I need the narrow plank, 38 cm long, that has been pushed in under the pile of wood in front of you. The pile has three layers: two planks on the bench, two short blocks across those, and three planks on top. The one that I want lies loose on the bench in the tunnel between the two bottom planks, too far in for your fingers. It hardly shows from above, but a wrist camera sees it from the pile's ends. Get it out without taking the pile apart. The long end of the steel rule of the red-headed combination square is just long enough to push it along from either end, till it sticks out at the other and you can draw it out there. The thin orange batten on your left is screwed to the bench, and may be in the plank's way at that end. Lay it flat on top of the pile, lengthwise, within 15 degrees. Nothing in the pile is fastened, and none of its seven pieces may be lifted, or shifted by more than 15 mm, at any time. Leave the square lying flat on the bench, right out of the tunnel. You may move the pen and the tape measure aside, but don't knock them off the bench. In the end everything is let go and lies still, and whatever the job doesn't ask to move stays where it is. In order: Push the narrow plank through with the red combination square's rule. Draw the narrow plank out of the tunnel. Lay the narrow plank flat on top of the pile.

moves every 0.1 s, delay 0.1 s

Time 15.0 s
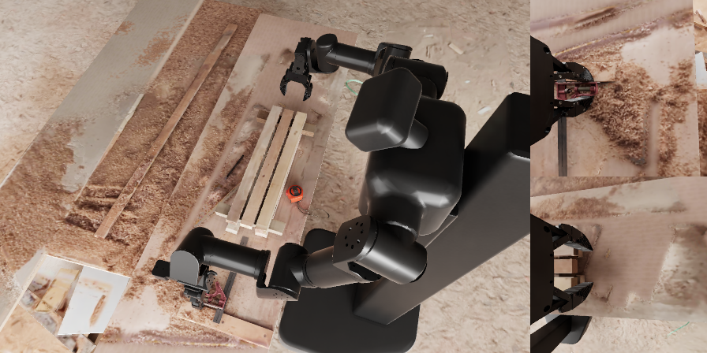C560 R526807526494600502595506469076e595718476 L444825324498600495528505596034e511733322

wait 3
L502499503501500503490
L503498506502500506490
L509497514504500510490
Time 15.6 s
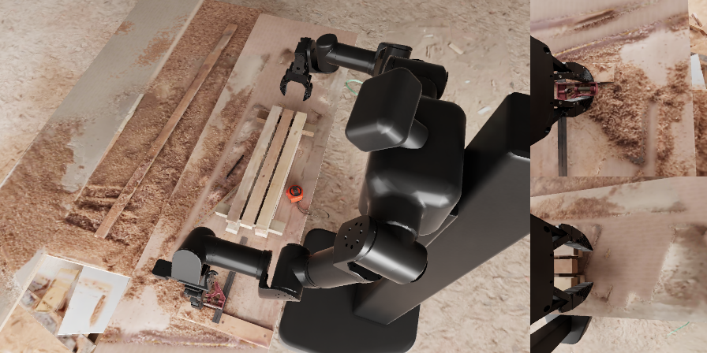C560 R526807526494600502595506469076e595718476 L444825324495600496528505596034e514735321

L511495518505501514490
L515498524504500510490
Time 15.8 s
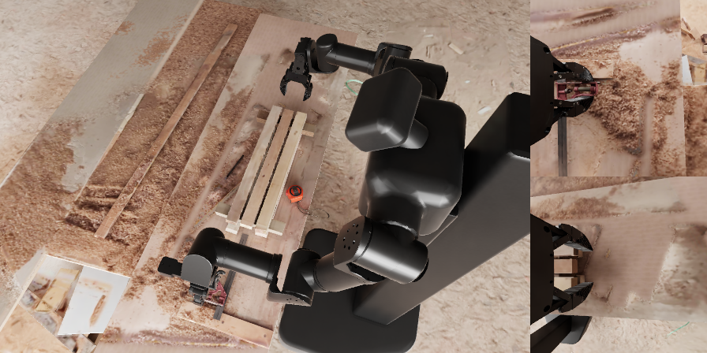C560 R526807526494600502595506469076e595718476 L445824327486599500527504596034e521739319

L516501529504500506490
L513502529503500503490
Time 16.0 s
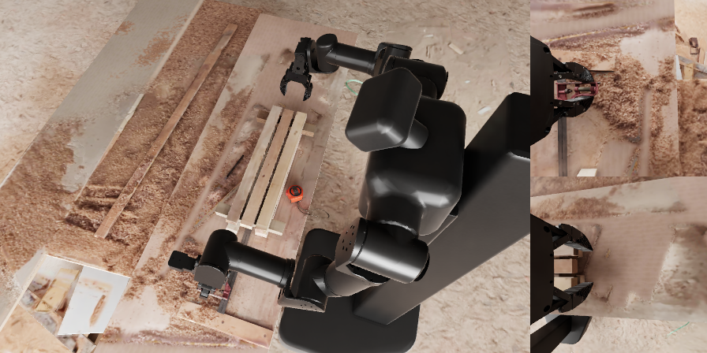C560 R526807526494600502595506469076e595718476 L448824333479598502527504596034e528742317

L513504527
L511503527
